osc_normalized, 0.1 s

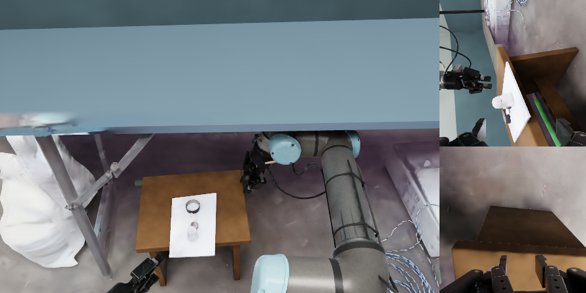R 593 -225 327, 1 38 -92, -99 10 3, 40. L 399 88 328, 59 -76 -28, -2 33 -94, 88. Camera -109 38 1233, 69 -18 -70, -28 -96 -3

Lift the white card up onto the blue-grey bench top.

[-0.002, -0.027, 0.017, 0.014, -0.006, -0.003, 0.11, 0.003, -0.028, -0.014, -0.040, -0.009, 0.005, -1.00]
